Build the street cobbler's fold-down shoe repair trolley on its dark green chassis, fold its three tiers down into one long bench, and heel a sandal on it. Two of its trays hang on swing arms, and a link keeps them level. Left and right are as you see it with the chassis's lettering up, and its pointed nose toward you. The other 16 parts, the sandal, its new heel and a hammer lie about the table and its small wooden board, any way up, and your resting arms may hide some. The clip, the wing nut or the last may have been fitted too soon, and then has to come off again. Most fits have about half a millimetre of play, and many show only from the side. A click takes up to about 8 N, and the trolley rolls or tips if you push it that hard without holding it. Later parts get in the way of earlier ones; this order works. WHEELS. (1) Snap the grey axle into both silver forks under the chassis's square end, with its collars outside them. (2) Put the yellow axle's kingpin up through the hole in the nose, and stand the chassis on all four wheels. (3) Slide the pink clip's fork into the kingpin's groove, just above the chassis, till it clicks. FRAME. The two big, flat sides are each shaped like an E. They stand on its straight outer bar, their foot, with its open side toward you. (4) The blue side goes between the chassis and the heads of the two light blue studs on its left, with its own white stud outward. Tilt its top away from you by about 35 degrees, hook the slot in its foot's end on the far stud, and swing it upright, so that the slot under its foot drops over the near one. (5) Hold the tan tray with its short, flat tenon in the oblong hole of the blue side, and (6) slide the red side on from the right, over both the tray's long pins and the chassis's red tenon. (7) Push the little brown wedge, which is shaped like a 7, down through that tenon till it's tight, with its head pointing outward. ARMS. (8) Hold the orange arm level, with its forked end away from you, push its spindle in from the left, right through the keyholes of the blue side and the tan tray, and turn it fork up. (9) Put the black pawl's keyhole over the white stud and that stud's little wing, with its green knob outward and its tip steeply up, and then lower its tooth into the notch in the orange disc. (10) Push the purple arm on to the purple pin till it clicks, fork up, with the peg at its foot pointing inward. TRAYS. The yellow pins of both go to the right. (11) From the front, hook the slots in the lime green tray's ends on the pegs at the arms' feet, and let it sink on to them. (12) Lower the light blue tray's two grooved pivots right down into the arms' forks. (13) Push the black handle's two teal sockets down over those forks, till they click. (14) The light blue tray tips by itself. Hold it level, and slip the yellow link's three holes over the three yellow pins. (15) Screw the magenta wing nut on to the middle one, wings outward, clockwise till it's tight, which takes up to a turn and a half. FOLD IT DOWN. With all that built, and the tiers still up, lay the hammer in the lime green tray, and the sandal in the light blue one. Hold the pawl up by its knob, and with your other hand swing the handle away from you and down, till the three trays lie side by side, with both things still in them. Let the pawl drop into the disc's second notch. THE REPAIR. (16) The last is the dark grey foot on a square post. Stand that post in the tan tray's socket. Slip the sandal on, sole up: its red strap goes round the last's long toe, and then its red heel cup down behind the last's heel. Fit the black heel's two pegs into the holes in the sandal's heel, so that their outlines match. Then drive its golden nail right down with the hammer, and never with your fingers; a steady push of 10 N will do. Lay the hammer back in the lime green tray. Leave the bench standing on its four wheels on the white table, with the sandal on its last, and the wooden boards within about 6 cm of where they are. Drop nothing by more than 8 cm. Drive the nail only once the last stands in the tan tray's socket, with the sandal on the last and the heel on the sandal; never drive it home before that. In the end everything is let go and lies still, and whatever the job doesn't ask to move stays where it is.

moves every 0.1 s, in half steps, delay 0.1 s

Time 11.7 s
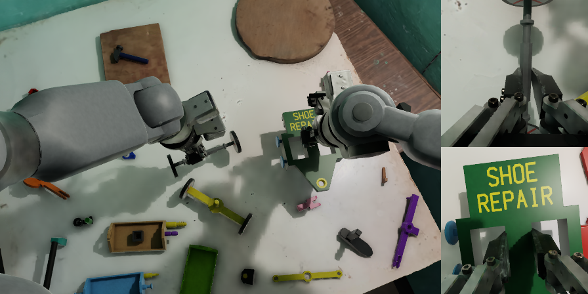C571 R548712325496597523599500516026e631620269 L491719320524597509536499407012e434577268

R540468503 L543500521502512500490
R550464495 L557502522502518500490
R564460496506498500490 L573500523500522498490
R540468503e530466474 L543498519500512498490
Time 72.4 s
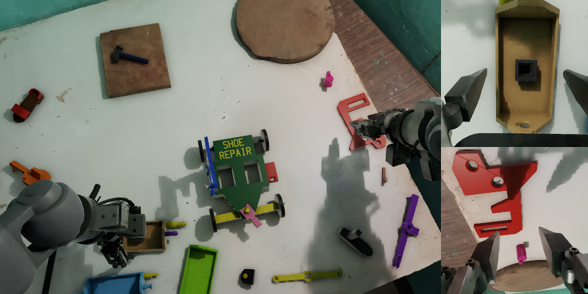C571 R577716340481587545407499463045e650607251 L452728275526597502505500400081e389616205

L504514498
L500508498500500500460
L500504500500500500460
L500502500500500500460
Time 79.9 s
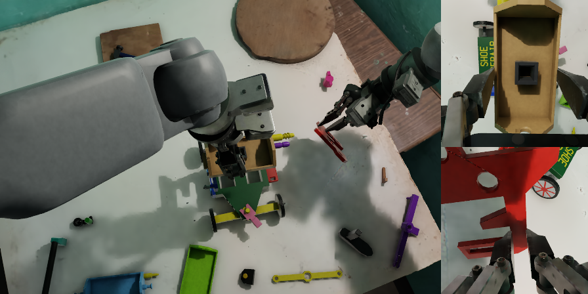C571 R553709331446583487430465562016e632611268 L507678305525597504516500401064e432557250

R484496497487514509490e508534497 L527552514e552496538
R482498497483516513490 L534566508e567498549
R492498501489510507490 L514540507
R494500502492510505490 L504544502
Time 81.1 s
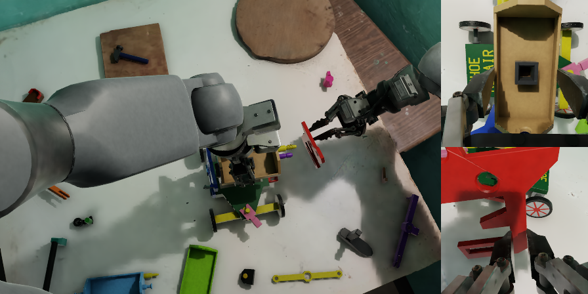C571 R544711326427566481458480589016e634625266 L512701307525597505517500401064e445562264

R486514493479520511490
R490512495485516509490
R492504499492508505490e505520492
R494504502492508505490
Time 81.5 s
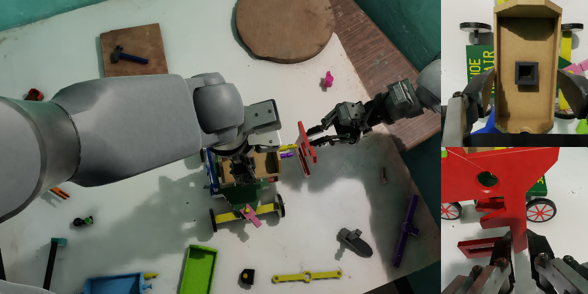C571 R541715324420557482473492596016e635631264 L512701307526597505517500401064e447561264

R490500503491510507490
R490506499489512507490
R492506499489512507490
R492504497492510505490
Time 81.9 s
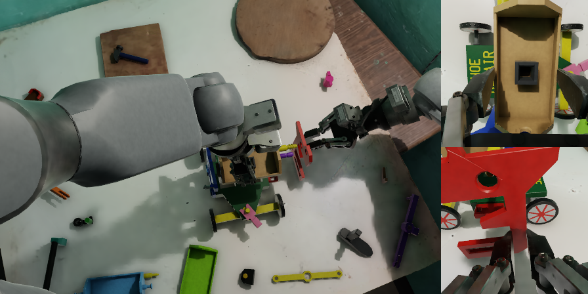C571 R539716323416552484479498598016e636634263 L512701307526597505517500401064e447561264

R496500502496506502490
R498494504
R500492506
R500492506
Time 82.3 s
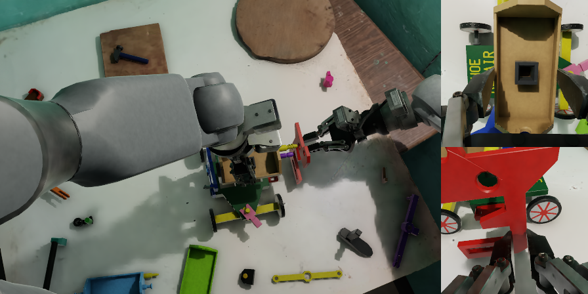C571 R538717322415550485483501598016e636636262 L512701308526597505517500401064e448561264

R499492508
R499492508
R500494506
R500496504
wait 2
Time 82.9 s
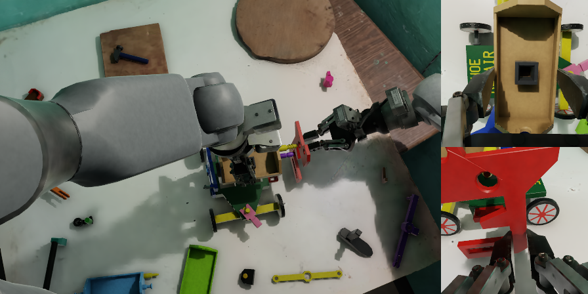C571 R538716323415550485483500599016e636635262 L512701308526597505517500401064e448561264

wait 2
L494500500498498502490
L488500499
L488500501
L490500499
L492500497
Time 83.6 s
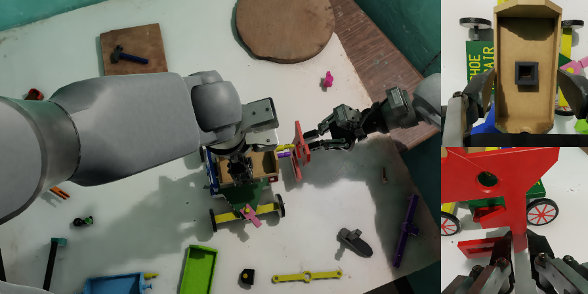C571 R538716323415550485483500599016e636635262 L511701308525597504518500402064e447560264

L492500497
L492502497
L492500497
L492500495e504494496
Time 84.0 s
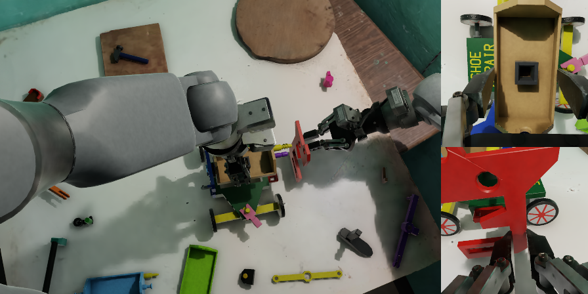C571 R538716323415550485483500599016e636635262 L510701307525597504518500402064e447560263

L490500497e504494496
L490502497
L492502497
L494502498
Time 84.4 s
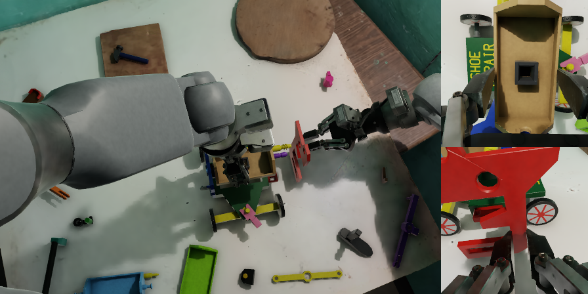C571 R538716323415550485483500599016e636635262 L509700307526597504518500402064e447560263

L494502500
L494502498
L494502498
L494502500
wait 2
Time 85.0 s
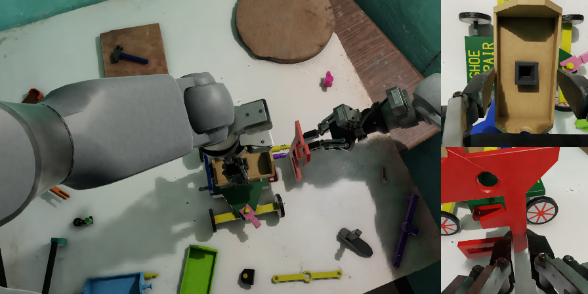C571 R538716323415550485483500599016e636635262 L509701307525597504518500402064e447560263

hold
L504498500
L504498500
R488502497 L504498500500502502490
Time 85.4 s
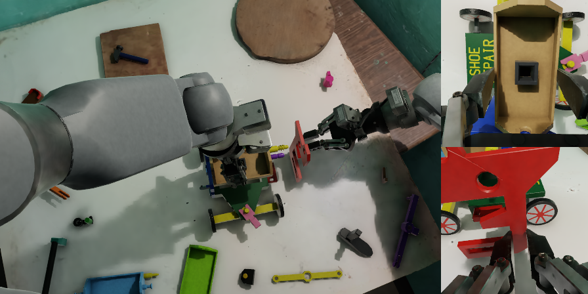C571 R538716323415550485483500599016e636635262 L508701307524597504518500402064e447559263

R478502494 L502498498500502506490
R473502488
R475504488
R483504491
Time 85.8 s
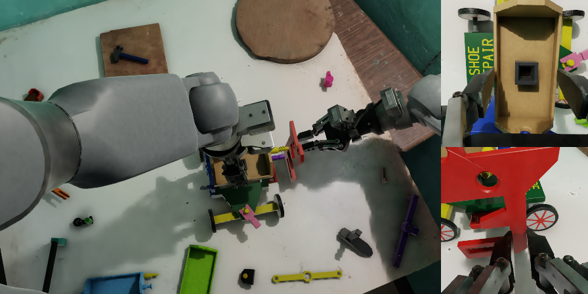C571 R534716322415550486484500599016e636636263 L508701306522597503517500401064e449559263

R485504491
R484504493
R486504493
R486504493
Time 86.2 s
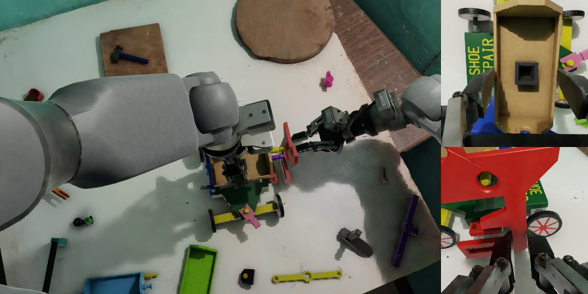C571 R532716322415550486484500599016e635636263 L508701307522597504517500401064e449559263

R486504493
R486504493
R488504493
R490502493
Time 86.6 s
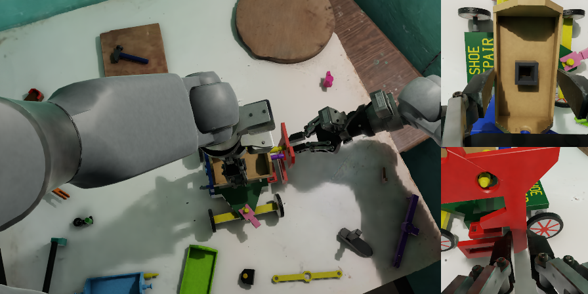C571 R530716322415550486484500599016e635636263 L508701307522598504517500402064e449559263

R492502493
R492502493
R494502494
R496502494
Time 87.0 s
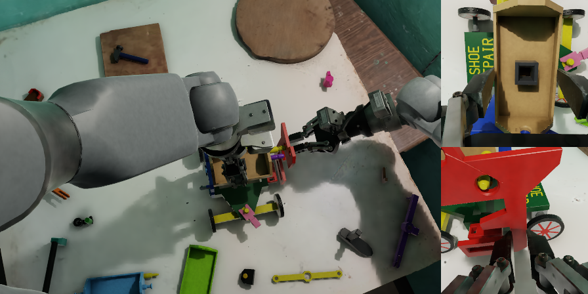C571 R530716321415550486484500599016e634636263 L508701307522598504517500402064e449559263

R498502496
hold
R506502504
R506502502
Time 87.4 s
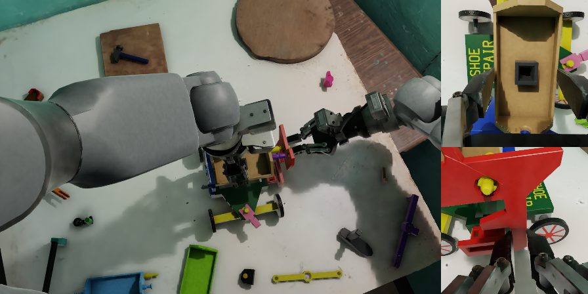C571 R528716320415550485483500598016e634636264 L508701307522597504517500401064e449559263

R506502502
R504500502
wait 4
L500500500500498504490
hold
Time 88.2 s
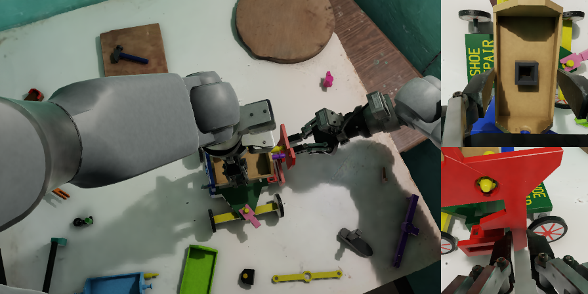C571 R529717321415550485483500599016e634636264 L508701307522597504517500401064e449559263

hold
hold
hold
R498500500500500498490
R496502500500500494490
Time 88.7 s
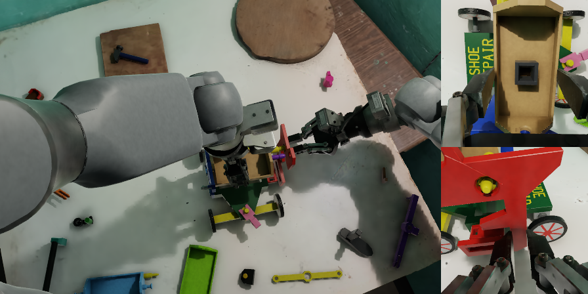C571 R529717321415550485483500599016e634636264 L508701306521598504518500402064e450559263

R492500497500500494490
R492498497502500494490
R492500495502498494490
R492500497501498492490
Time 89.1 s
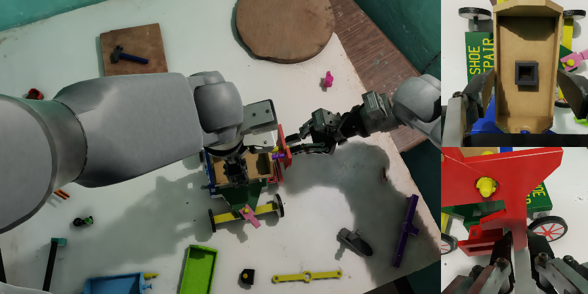C571 R528717321417554486483500599016e634634264 L508701307520598504518500402064e450558263

R492500497
R490500497
R492500495
R492500497
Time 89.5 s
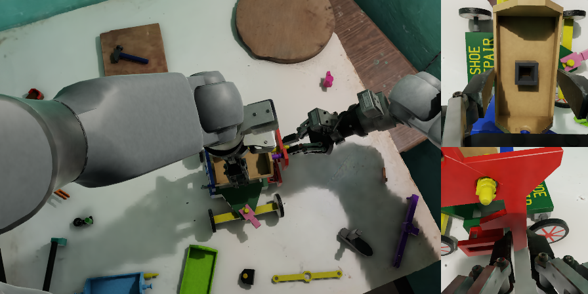C571 R527717320419556486483501599016e634633265 L508701307520598504518500402064e450558263

R492500497
R492500497
R492500497
R490500497
R490500497
R490500497
R492500497
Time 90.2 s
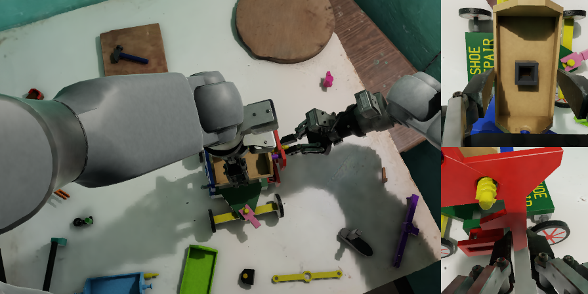C571 R526717320419557486483501599016e633633265 L508701307520598504518500402064e450558263

R492500497
R494500498
R494500498
R494500498
R494500498
R494500498
R494500498
R494500498
R494500498
R494500498
R496500498
R498498500
R500498500
R502500500
R504500500
R506500500
R504500500
R500500500
R498500500
R496500500
R494500500
R492500499
R492500499
R492500497
R492500497
R494498500
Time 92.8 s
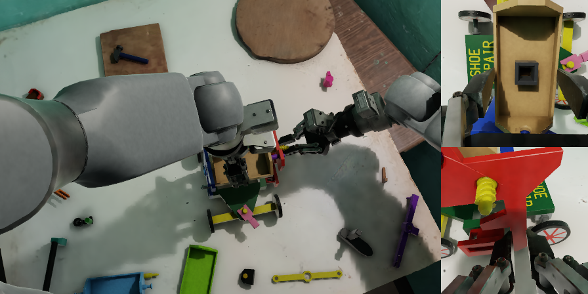C571 R525717320419557486483501599016e633633265 L508701307520598504518500402064e450558263

R496498500
hold
hold
L496502500
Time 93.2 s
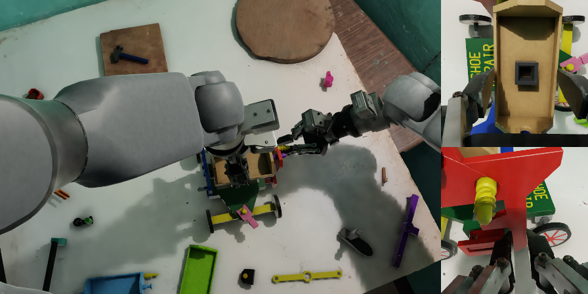C571 R524717320419556485483501598016e633633266 L509700307521598504518500402064e450558263

L496502500
L496502500
L496502500
L496502500
L496502500
L496502500
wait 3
R496500500 L496500498
R490500497 L494500498500500498490
R486500497 L492500497
R482500497 L492500497498498498490
R484500497 L494500498
